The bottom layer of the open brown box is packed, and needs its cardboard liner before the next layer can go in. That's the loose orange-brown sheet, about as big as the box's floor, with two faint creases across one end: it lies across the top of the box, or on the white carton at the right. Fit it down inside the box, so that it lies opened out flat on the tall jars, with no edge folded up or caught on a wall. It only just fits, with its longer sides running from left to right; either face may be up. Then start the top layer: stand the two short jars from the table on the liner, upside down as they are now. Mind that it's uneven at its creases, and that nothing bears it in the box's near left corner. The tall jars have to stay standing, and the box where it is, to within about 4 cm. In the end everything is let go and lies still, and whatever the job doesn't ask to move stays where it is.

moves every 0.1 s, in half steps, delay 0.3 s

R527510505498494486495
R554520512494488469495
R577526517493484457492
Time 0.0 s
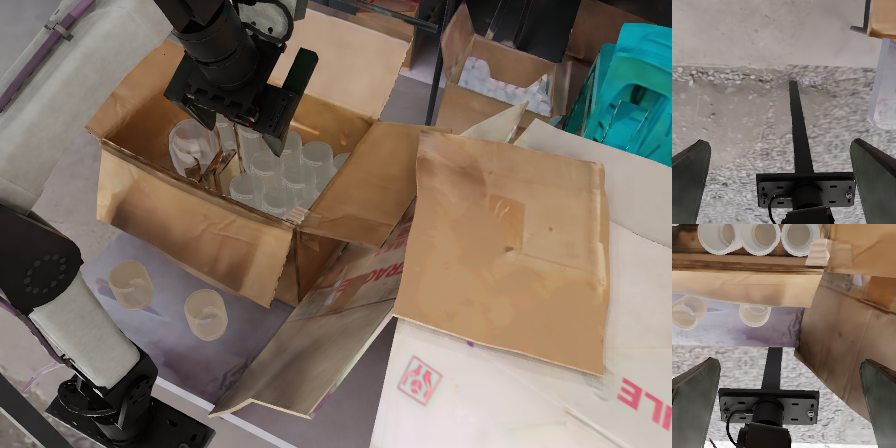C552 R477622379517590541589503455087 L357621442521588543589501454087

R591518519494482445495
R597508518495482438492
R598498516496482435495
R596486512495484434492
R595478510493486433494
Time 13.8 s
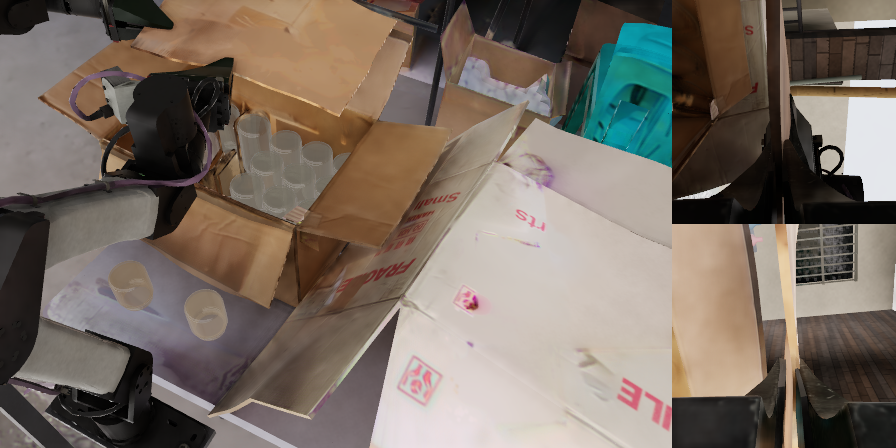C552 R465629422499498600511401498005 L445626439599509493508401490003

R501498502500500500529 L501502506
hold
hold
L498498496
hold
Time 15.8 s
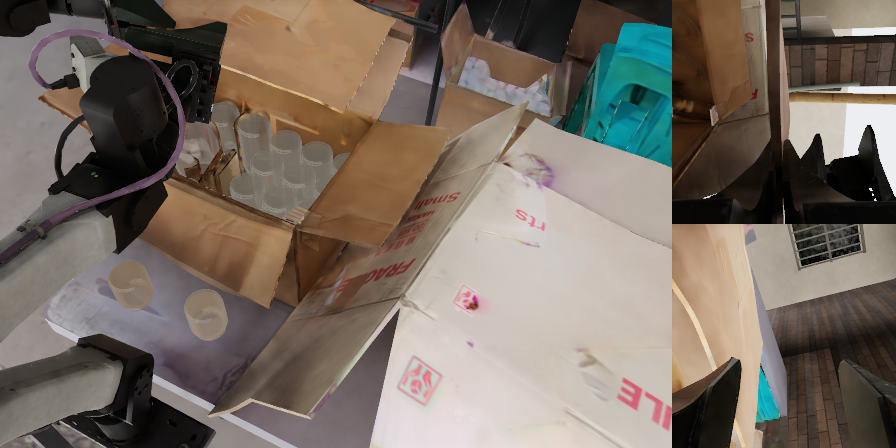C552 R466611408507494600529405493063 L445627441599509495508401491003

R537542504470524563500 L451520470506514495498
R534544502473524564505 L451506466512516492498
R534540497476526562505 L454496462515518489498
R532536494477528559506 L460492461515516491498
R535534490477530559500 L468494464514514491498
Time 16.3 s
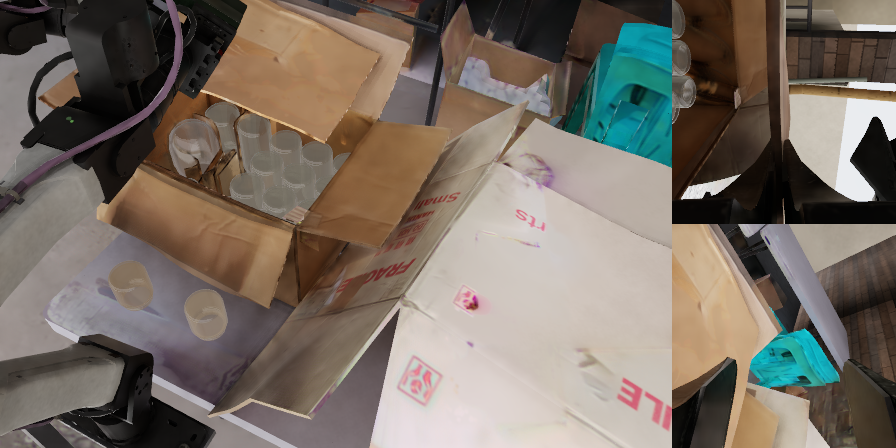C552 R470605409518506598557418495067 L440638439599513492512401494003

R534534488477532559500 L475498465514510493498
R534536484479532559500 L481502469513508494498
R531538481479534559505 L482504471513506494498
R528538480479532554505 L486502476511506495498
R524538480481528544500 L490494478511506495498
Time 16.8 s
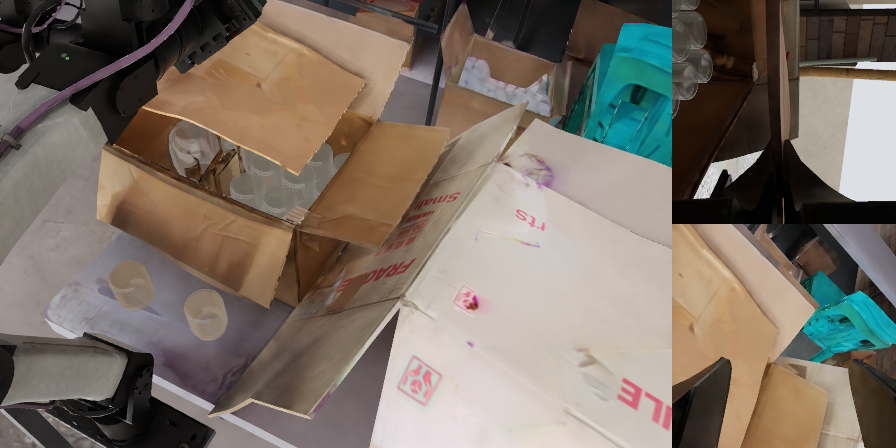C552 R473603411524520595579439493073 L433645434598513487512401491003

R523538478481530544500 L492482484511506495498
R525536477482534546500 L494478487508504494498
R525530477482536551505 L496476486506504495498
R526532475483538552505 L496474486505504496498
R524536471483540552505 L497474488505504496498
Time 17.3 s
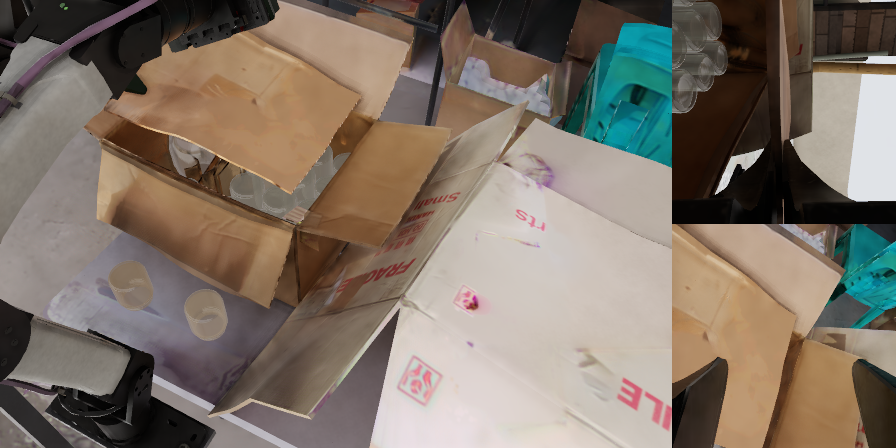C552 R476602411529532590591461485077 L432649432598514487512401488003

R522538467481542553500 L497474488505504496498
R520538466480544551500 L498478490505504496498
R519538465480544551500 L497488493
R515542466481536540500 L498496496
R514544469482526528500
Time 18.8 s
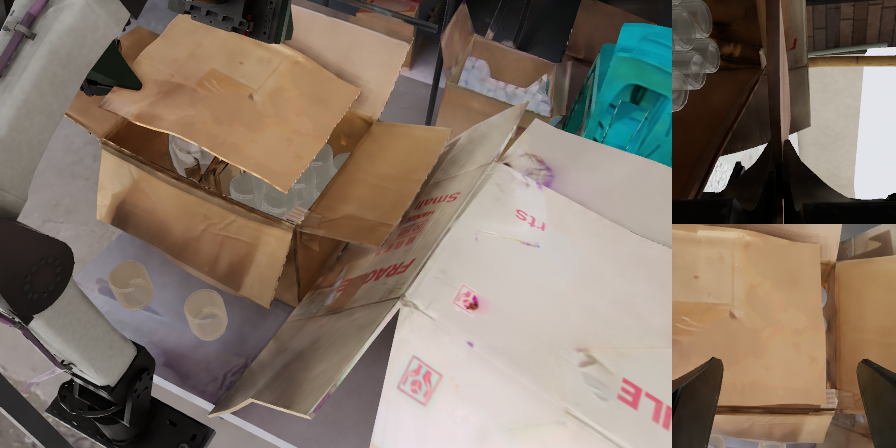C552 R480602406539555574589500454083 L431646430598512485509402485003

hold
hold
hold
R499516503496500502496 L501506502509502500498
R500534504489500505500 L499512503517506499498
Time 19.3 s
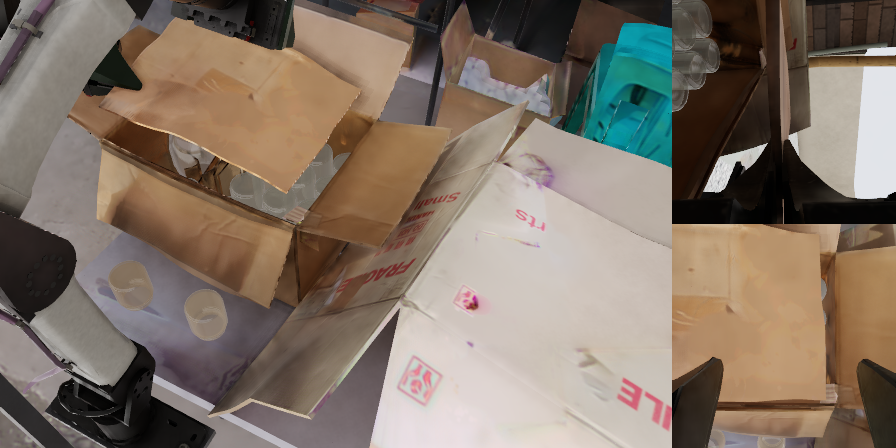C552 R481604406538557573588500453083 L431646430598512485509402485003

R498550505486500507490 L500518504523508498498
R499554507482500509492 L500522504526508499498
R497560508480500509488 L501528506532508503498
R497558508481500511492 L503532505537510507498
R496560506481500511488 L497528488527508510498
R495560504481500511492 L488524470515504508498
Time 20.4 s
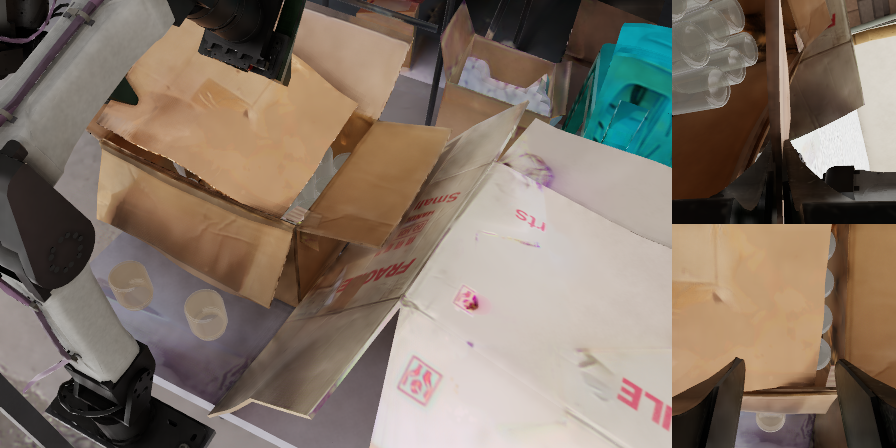C552 R482621407533573561588500452056 L429650428597517482508409459003

R491562504479498512492 L532552498487488533498
R490562502479498512488 L523560502495488536498
R487562501479500512492 L517566508501490539498
R487564501477500513488 L507572510507492543498
R487566501477498513492 L502574510510494544498
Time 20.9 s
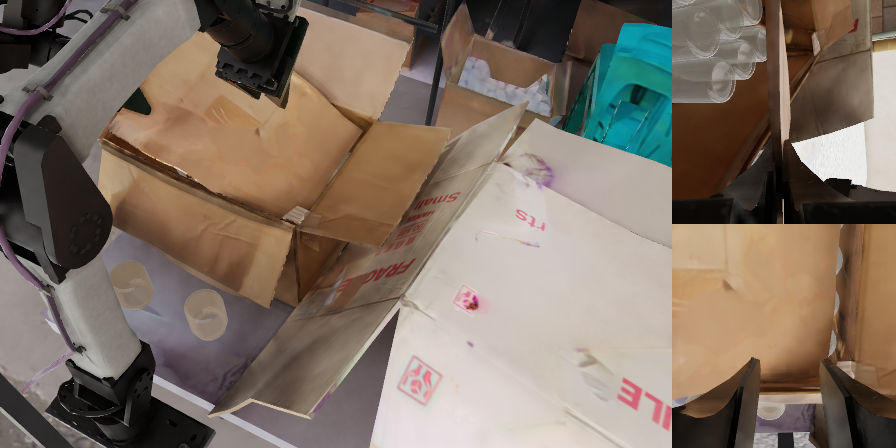C552 R482633409528582550588500452036 L434653424594531485524410463003

R486566502477498513488 L499578507512494545498
R485564501477498513492 L496580506511496548498
R484546499483498510495 L495570504507496539498
R483542497483498510493 L494564505506496537498
R483538497485496509493 L493560503505496535498
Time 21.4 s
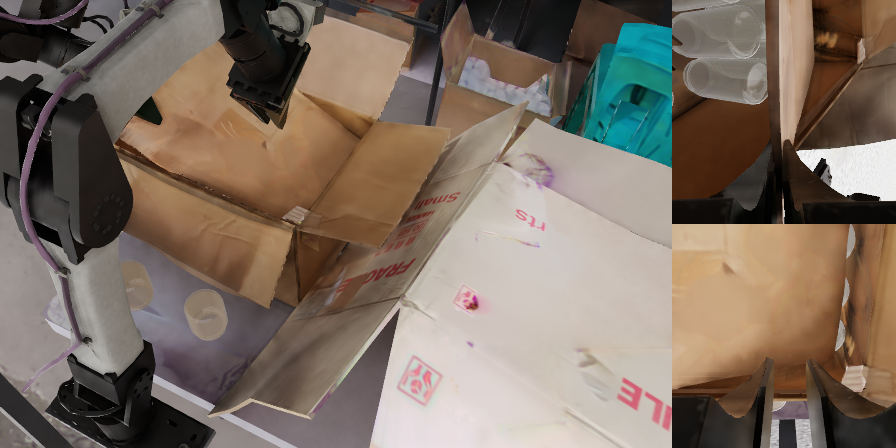C552 R483644410523588541588500452020 L437658425588546491539418458003

R481540498483496510500 L496556502505496535498
R481532498486496509500 L496548502502496528498
R481526498488496508492 L494548501501496526498
R481522498490496507492 L494546501500496524498
R482524500488496508500 L496546502501498526498
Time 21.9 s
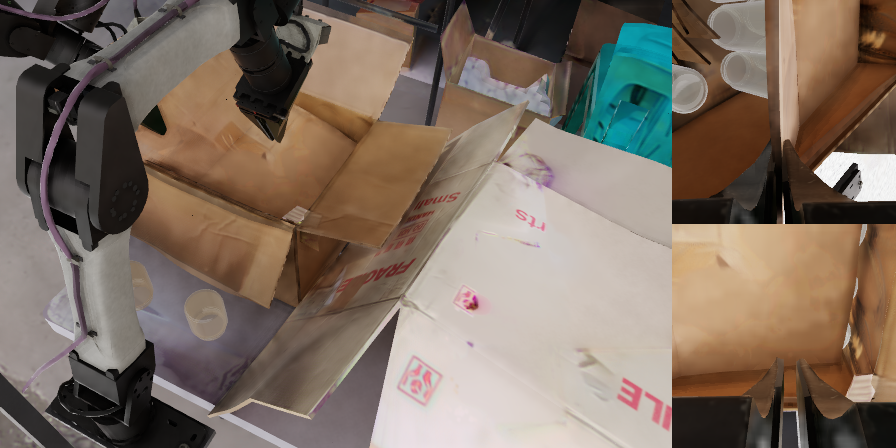C552 R483652410519593533587499451008 L437663425579561496552429452003

R482528500486496509500 L498544501501498526498
R482528500486496509500 L498544501501498526498
R482520500490496507500 L496544500500498524498
R482510500494496505500 L494542501499498521498
R482504500495496504500 L494538501497498517498
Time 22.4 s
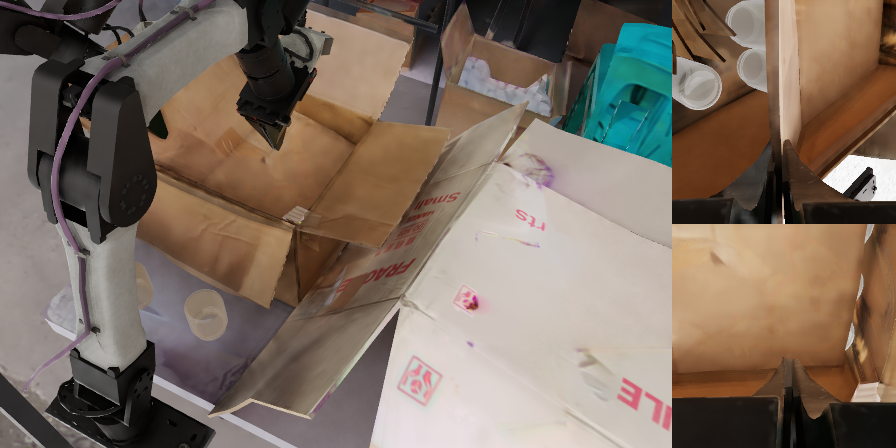C552 R483656410517594529587499451000 L437665425574567499557435450003

R482504500495496504500 L494536501496498515498
R482502500495496504500 L496534500496498515498
R482504500495496504500 L496534500496498515498
R485502501495498504500 L495528498497498512498
R489502501 L495518498499498507498
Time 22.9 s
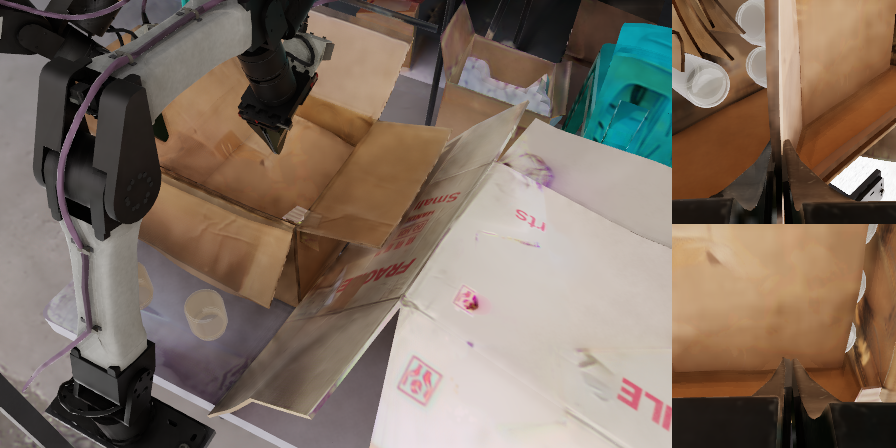C552 R483658410516595527587499452000 L437667425572570500560438450003

R496498500 L497506499
R498494501
R499494503
R499496503
hold
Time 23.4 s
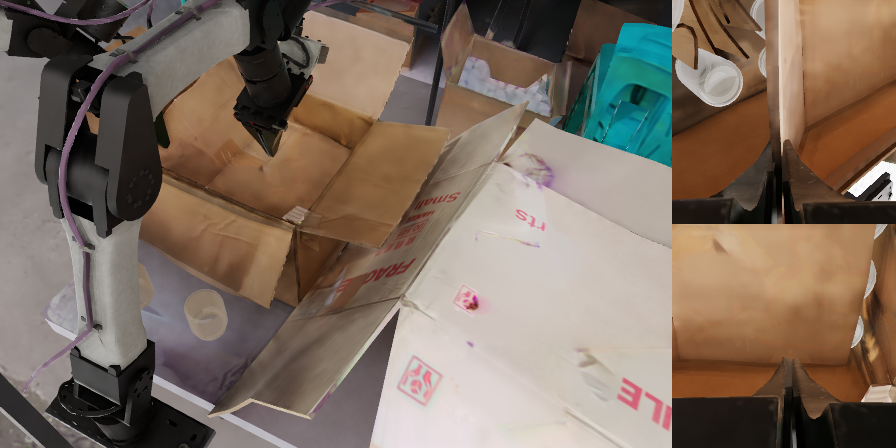C552 R481659410514596525588499453000 L437670425568573500564441450003

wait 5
R500530500 L499502498498500501520
R500560500 L499502498498500501520
R500582500 L499502498498500501516
R504582509505500497500 L490484498
R510578522513500494500 L479468499
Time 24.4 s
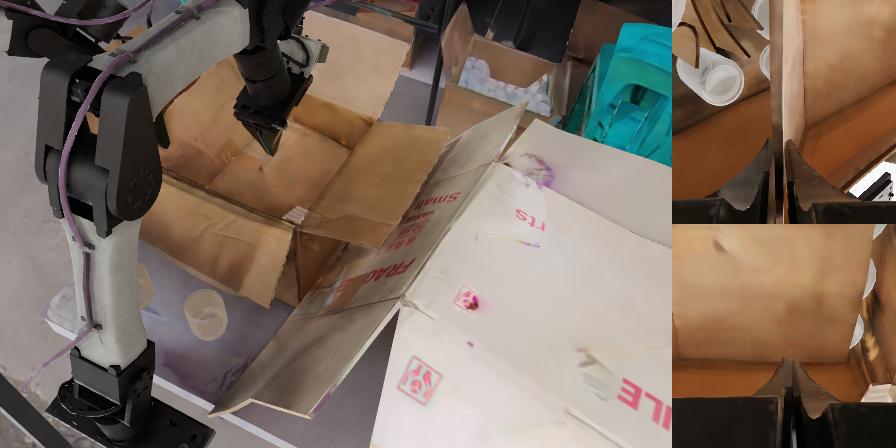C552 R480660409514596524588499452000 L436670425567574500564441451013

R512576525513500494500 L471454498
R512568525513500494500 L462428498
R513560527513500494500 L456404501505502491500
R511558524511500495500 L484388508509494500500
R509556518509500496500 L513388509511488510500
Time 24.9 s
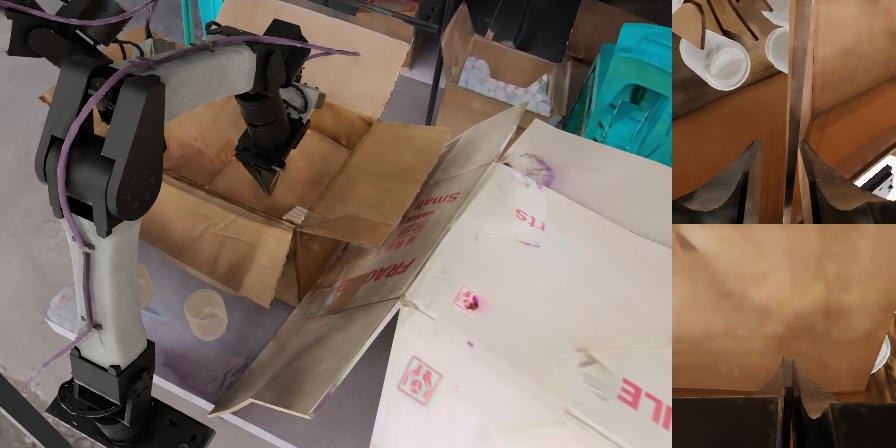C552 R479677406512597520588499452000 L433671423564577497567443453022

R508538516507500497500 L537412513512482521491
R507524514507500497500 L544454508506480532491
R507516514507500497500 L535524514503480540487
R507516514507500497500 L526564523505484544493
R507516514505500497500 L509582529510488544491
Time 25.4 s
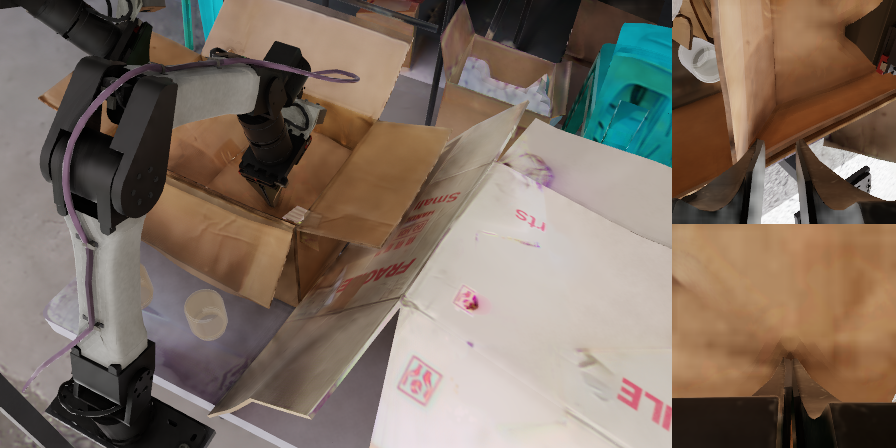C552 R479685407513597522588499452000 L437651426563577507570447452016

R507514514507500497500 L504576538516490539500
R507514514507500497500 L493570541519492535500
R507514514505500497500 L485566544520496533500
R507514514505500497500 L477560546521498530500
R507514514505500497500 L468556546521500530500
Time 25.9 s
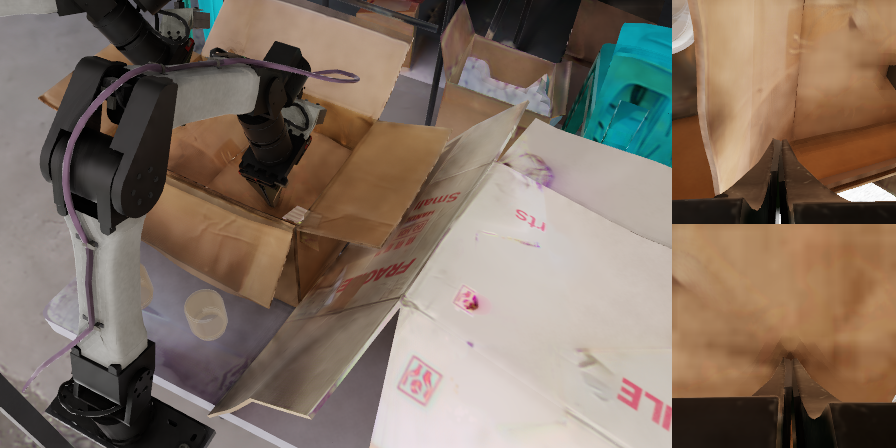C552 R479685407513597522588499452000 L444663430541590513583469455000

R507514514505500497500 L467550542520502528500
R507514514505500497500 L470544539519504526500
R507514514505500497500 L476534533516504521500
R507514514505500497500 L480530527514504520500
R507514514505500497500 L484526523513504518500
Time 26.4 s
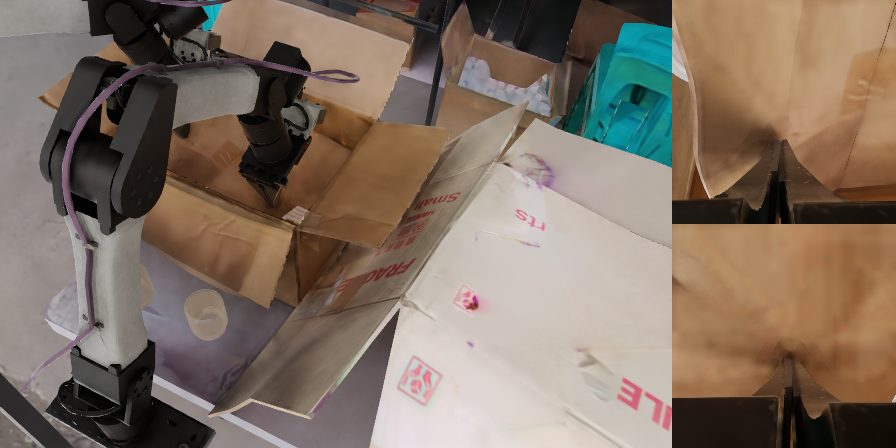C552 R479685407513597522588499452000 L441675436525594523588487455000

R507514514505500497500 L487524519512504516500
R507514514505500497500 L489518514509504514500
R507514514505500497500 L491514513508504512500
R507514514505500497500 L491514513508502512500
R507514514505500497500 L491520513509502514500
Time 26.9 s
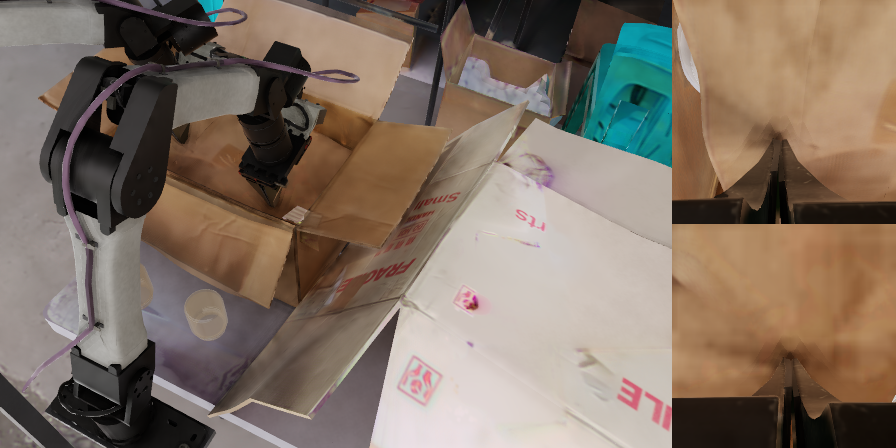C552 R479685407513597522588499452000 L439681440517595528589498454000

R507514514505500497500 L488524512509502515500
R507514514505500497500 L488522512509502514500
R507514514505500497500 L488518512508502512500
R507514514505500497500 L488518512505502511500
R507514514505500497500 L488518512504502509500
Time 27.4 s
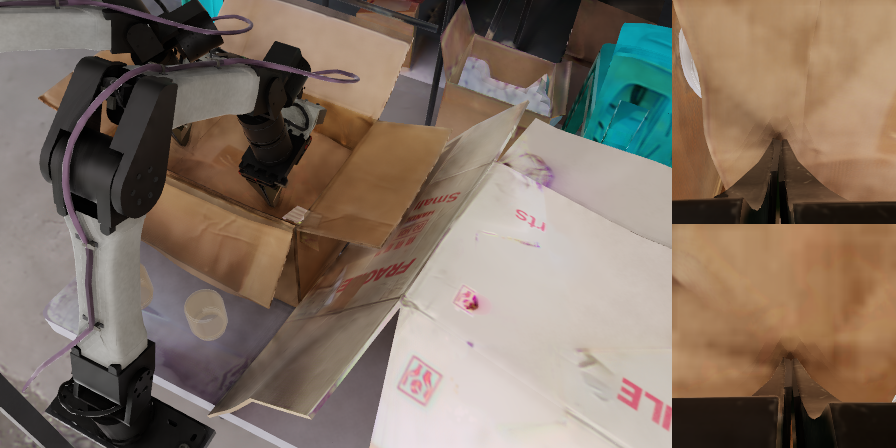C552 R479685407513597522588499452000 L439683440513594531589503454000

R507514514505500497500 L488518512504502509500
R507514514505500497500 L488518512504502509500
R507514514505500497500 L488518512504502509500
R507514514505500497500 L490516511502502508500
R507514514505500497500 L491516509501500506500
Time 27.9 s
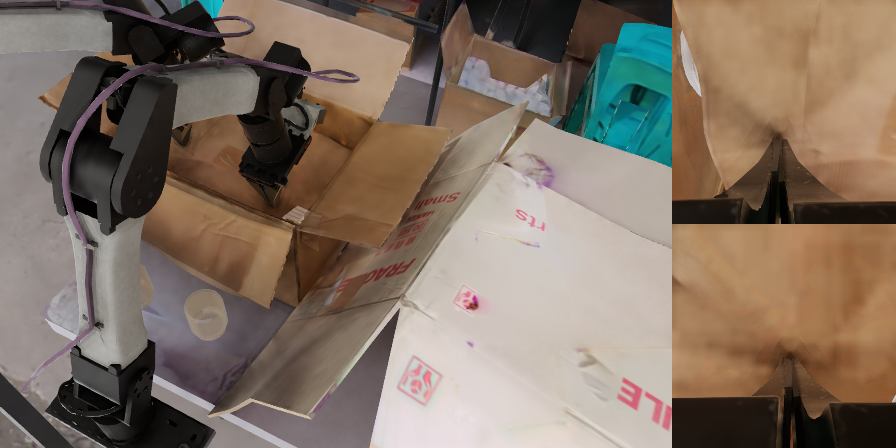C552 R479685407513597522588499452000 L439683440512594532588505453000

R507514514505500497500 L490516507
R507514514505500497500 L489516505
R507514514505500497500 L489516505
R507514514505500497500 L489516505
R507514514505500497500 L489516505
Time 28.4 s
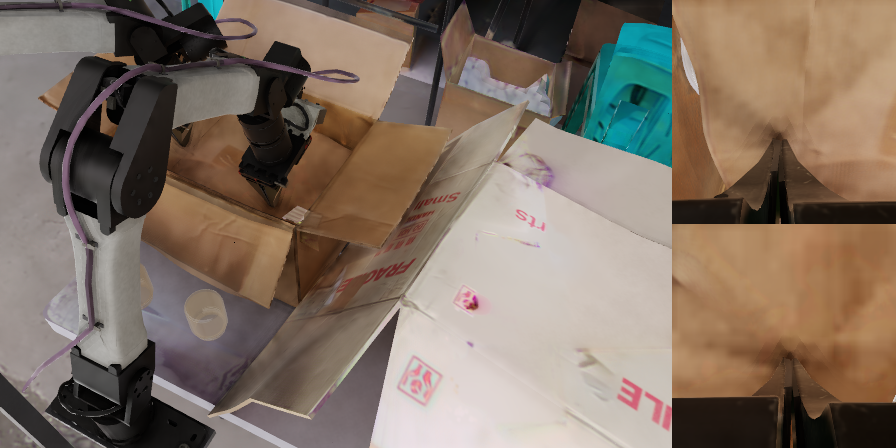C552 R479685407513597522588499452000 L439683440511594533587507452000

R507514514505500497500 L489516505
R507514514505500497500 L489516505
R507514514505500497500 L489516505
R507514514505500497500 L489516505
R505470511505500497500 L484474494499498494500
R504428509505500497500 L478432482500498482500
R503386507505500497500 L476390472500498471500
R499356498 L486332467504498456500
R492386484 L507340477505498454500
R485386467 L502338472503498450500
R479378459493500503500 L492352468499500450500
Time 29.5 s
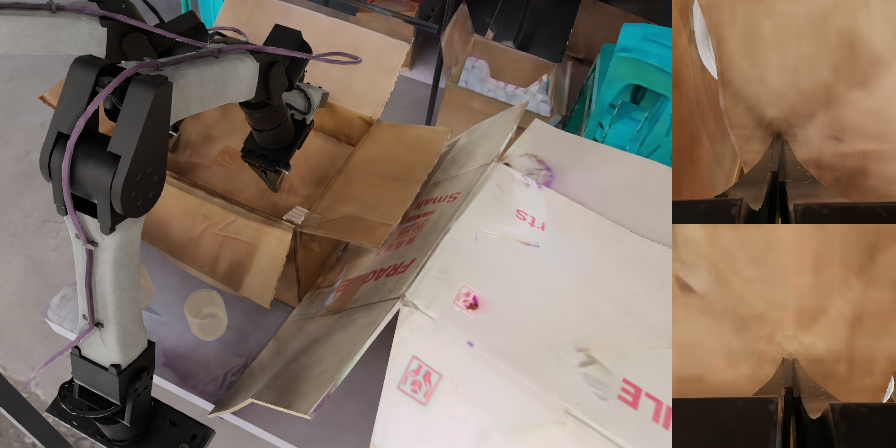C552 R481677412514595526588500452000 L434683438509594532588508452000

R464384457500500500514 L467372478496498453500
R447406454505500497512 L456374490500498453500
R431436442503498496509 L449382500503498454500
R448456450 L474404497504502461500
R447470452505502496518 L476410496504506461500
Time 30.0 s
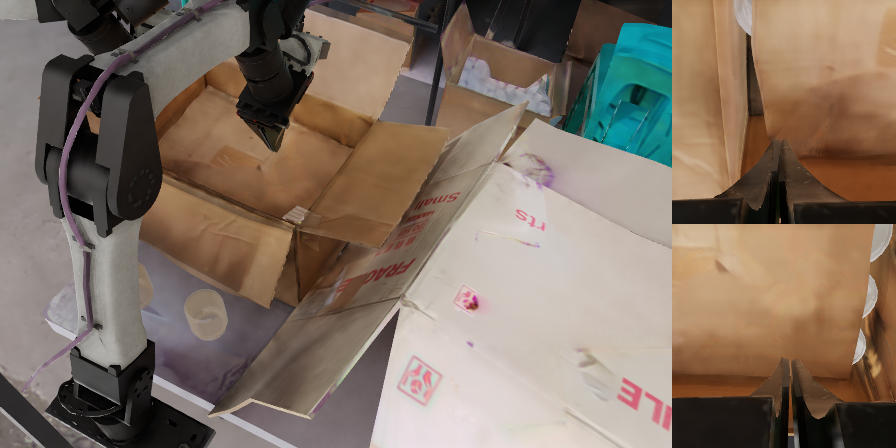C552 R480658412516594529588500452007 L427663435523591534589495454000

R440484448509504491518 L470414497504508463500
R425486449515504489512 L452410496504508461500
R447472472520504486500 L464406499506506462500
R457466483525506484519 L466402498510508460500
R457474483527508483519 L465408496510510460500
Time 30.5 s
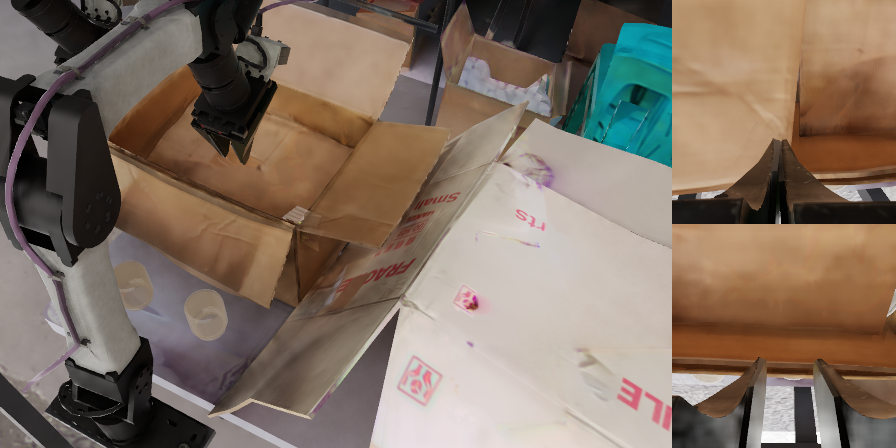C552 R466656403513595529589501455029 L414656438529589534590487458000

R441482473526506481511 L454410495508510461500
R458476480524508484500 L465412496510508464500
R462476485528510485519 L494424487510512469500
R459482484528512485519 L514438478510514473500
R446488475527510483512 L521448475506514475500
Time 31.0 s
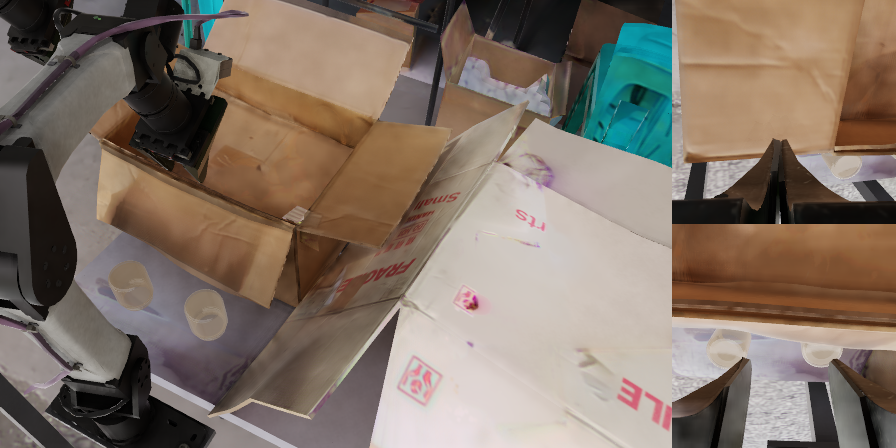C552 R450656396517591538591501459048 L401648443536586536590479461000

R464478484526510485500 L518448476507510477500
R473490489527514487513 L518446478507510477500
R474506486529514486513 L518446478509508476500
R470512483527512487508 L516448482508508479500
R473520489524512491500 L514458487508506483500
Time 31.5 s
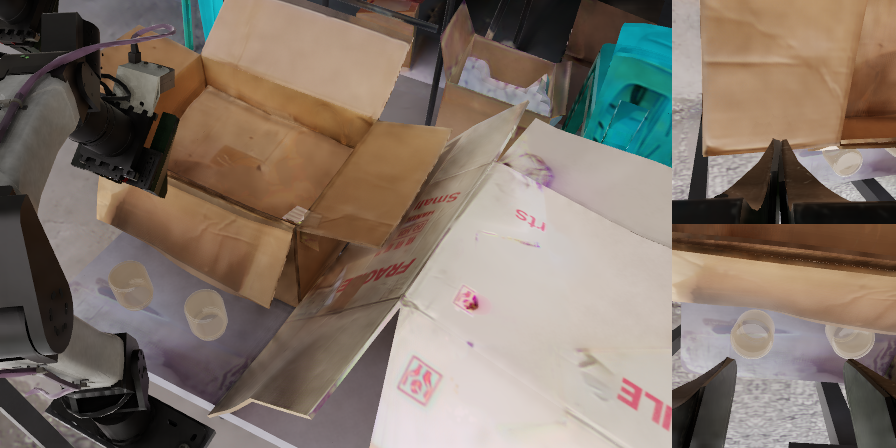C552 R437657391521586547592499461069 L399646443539584536588476460000

R483528497523516493500 L513472494506504489500
R492526502520516495500 L509488500502502495500
R494534501518514496500 L505496502
R494538507519512498500
R496544506518510496500
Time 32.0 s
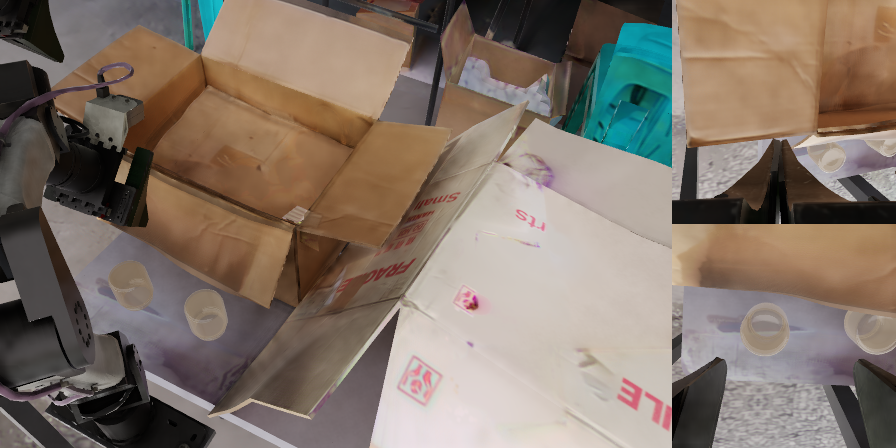C552 R428667385525583551592497460079 L400640441548579537584470456000

R494550507516508497500
R492552511516508497500
R492552511516508497500
R496528515516508497500
R498518519516508497500
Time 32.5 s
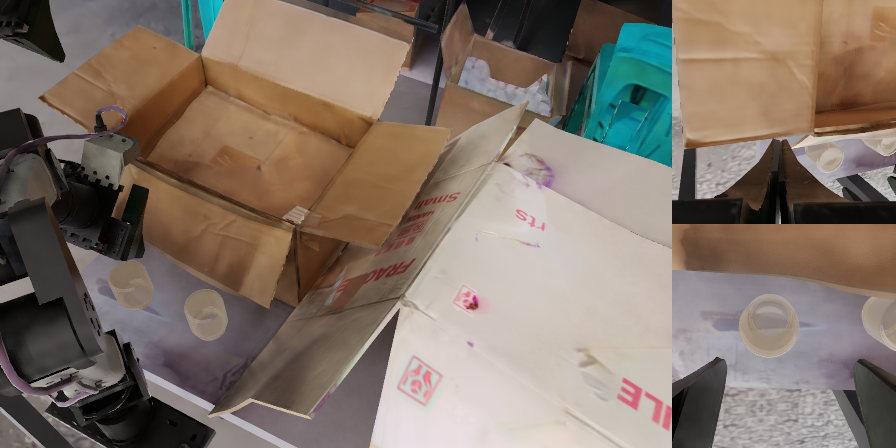C552 R425680382526582551591497458079 L401640440549579537584469455000

R499512521516508497500
R501520513514506496500
R504518509511506495500
R505510511511506495500 L500504500
R506506513511506495500 L500504500
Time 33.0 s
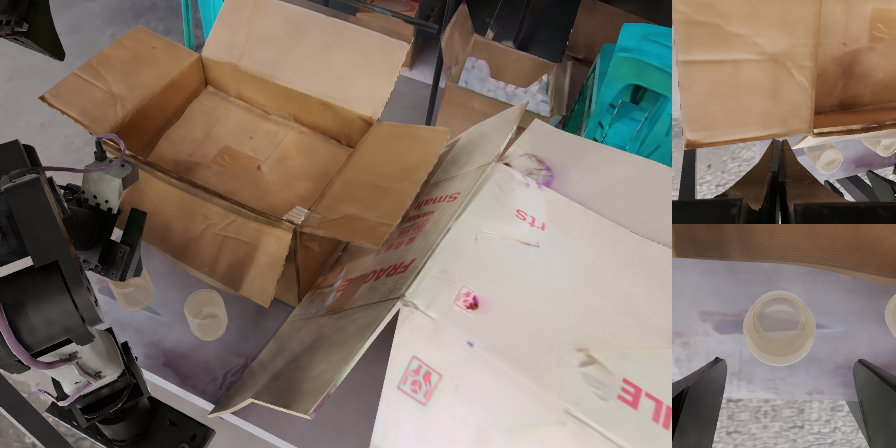C552 R422688381526581552590498457079 L401639440549579537584469455000

R507504510511506495500 L500504500
R508506507511506495500 L498504501
R508506507511504495500 L498504501
R509504509510504493500 L498504501
R510496511510504493500 L498504501
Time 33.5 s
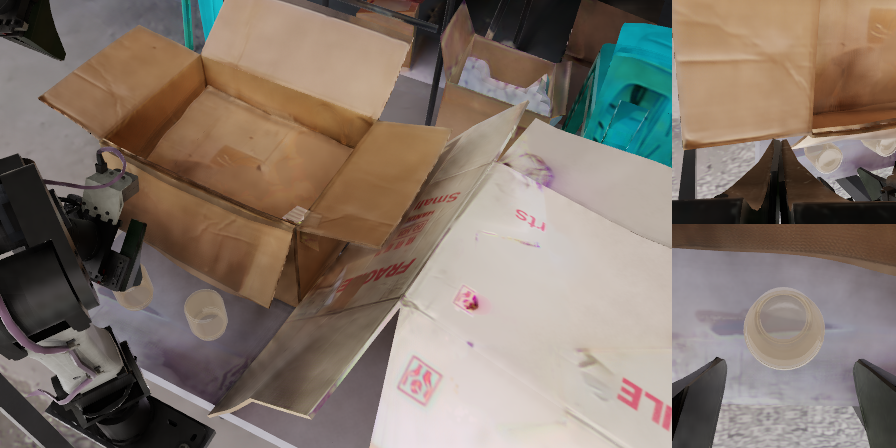C552 R421694381526581553590499457079 L401639440549579537584469455000

R510492513510504493500 L498504501
R512490512510506493500 L500504500
R513490509508506494500
R514490507507504492500
R514490507507504492500
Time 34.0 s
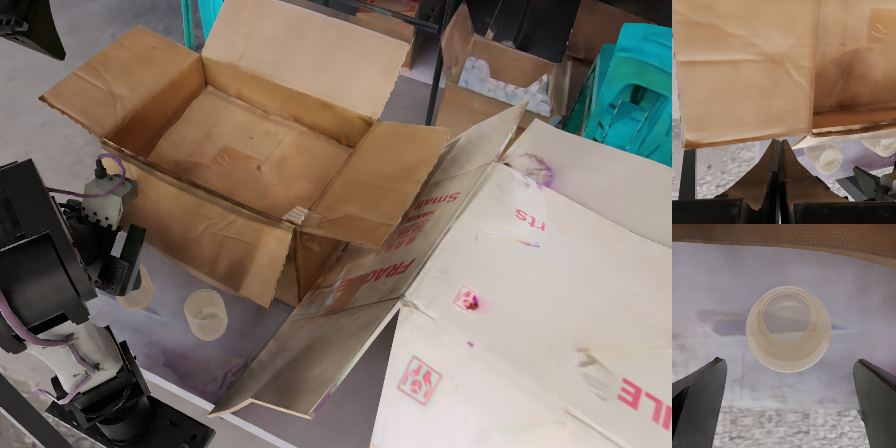C552 R420696381526580554590500457079 L401639440549579537584469455000

R511492506506504493500
R509492505505502496500
R505494502
R501496502
hold
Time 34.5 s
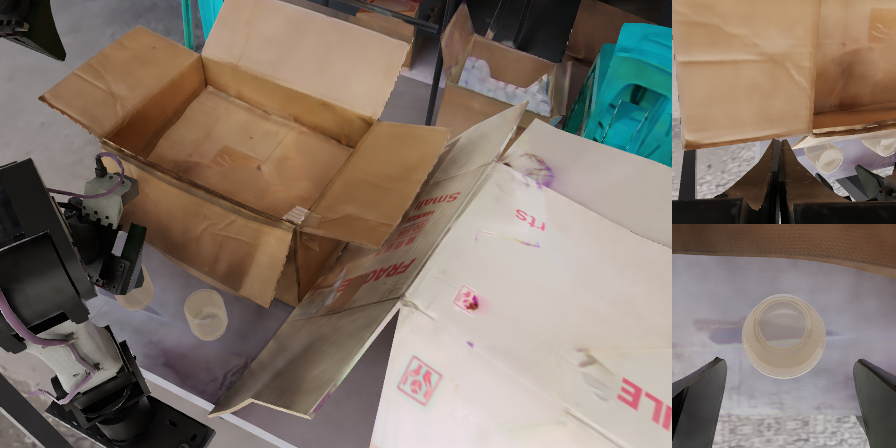C552 R421695381529578555589498455079 L401639440549579537584469455000

hold
hold
hold
hold
hold
hold
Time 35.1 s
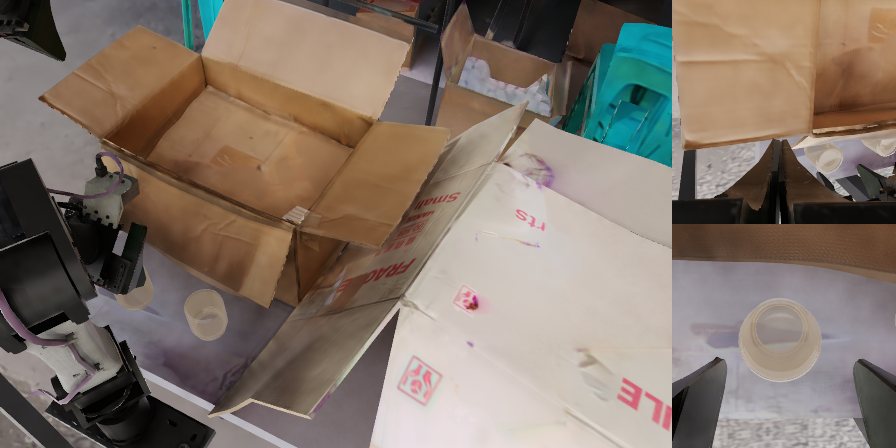C552 R422695382530577556589498455079 L401640440549579537584469455000

hold
R499530503
R499560507
R498558505
R498568510
R492570521
R495560518
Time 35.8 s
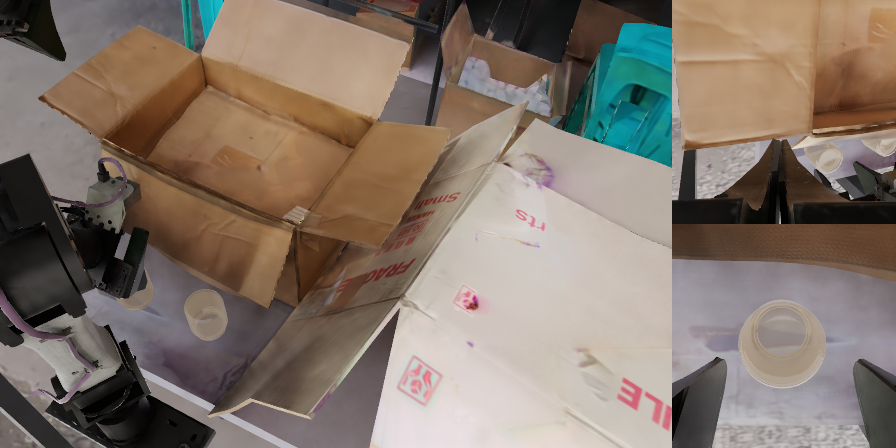C552 R422699381530578555589498455079 L401640440549579537584469455000

R495544513
R491524519504500505500
R495518513
R502518504
R503512501
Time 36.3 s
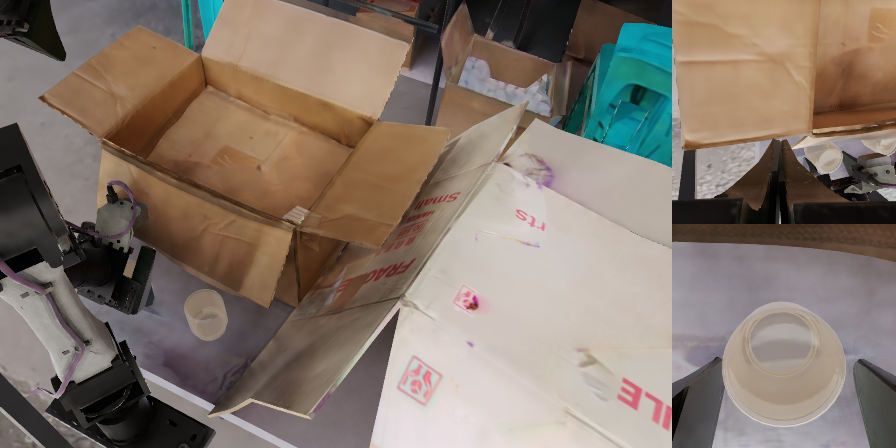C552 R421710382530577556589498455079 L401640440549579537584469455000

R504512498
R506514495496500500467
R506514495495500498467
R506512495495500498480
R506510493495500498489
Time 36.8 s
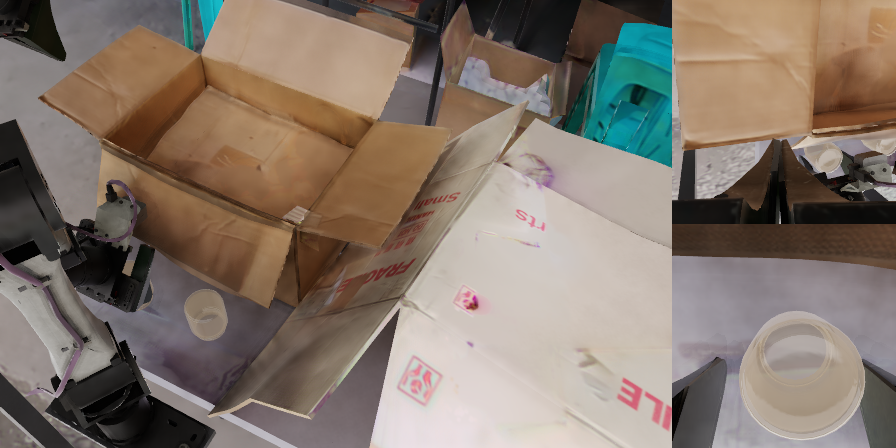C552 R420710384529577557589500455073 L401640440549579537584469455000

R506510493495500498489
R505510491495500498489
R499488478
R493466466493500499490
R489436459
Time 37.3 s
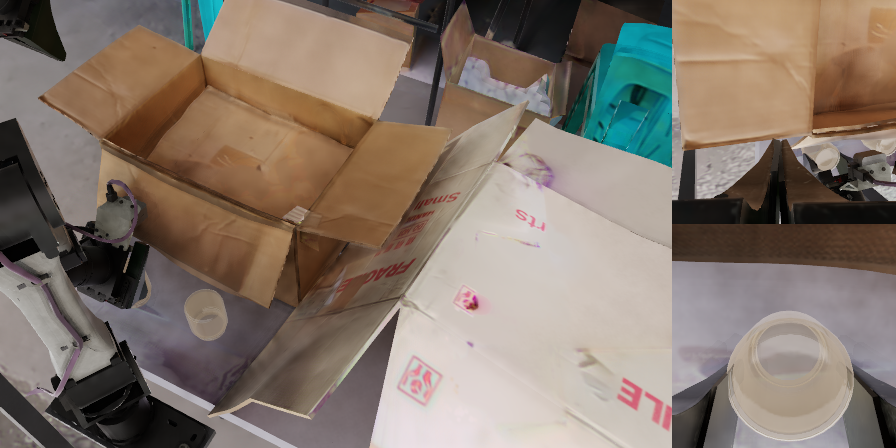C552 R420710385529576558589500455057 L401640440549579537584469455000

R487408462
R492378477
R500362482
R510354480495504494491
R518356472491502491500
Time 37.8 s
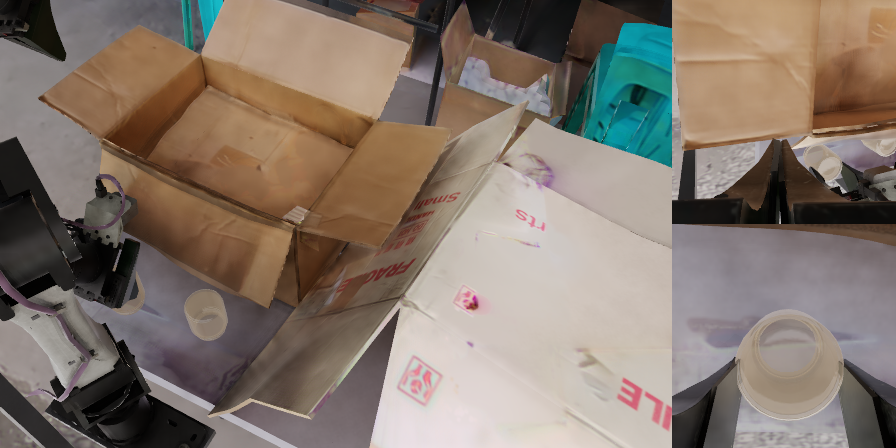C552 R418702381527577558590501456056 L401640440549579537584469455000

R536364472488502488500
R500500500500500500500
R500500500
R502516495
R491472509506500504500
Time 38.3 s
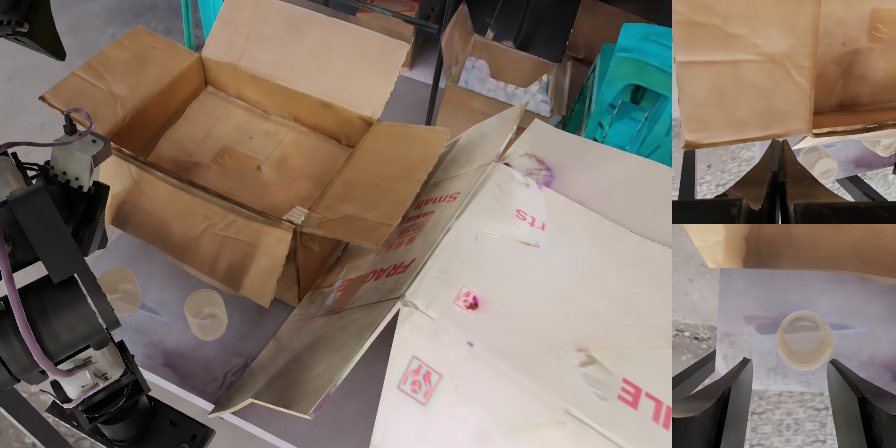C552 R415675384525576561589506456046 L401640440549579537584469455000

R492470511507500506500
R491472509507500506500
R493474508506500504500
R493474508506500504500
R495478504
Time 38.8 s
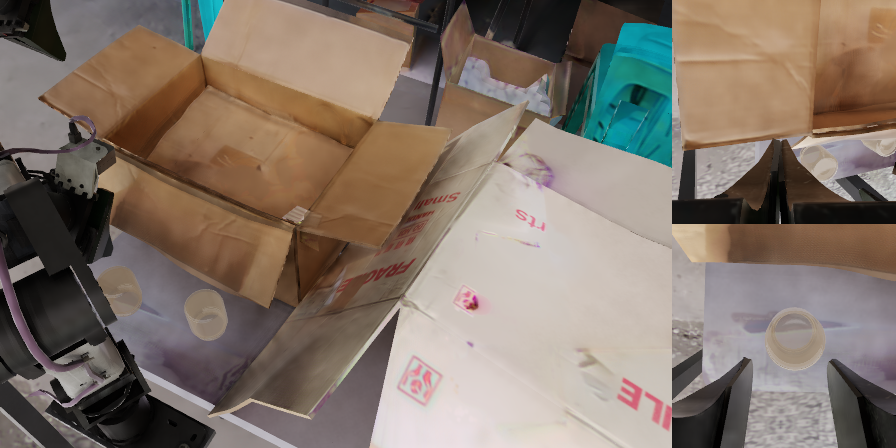C552 R417679383527577558590502456046 L401640440549579537584469455000

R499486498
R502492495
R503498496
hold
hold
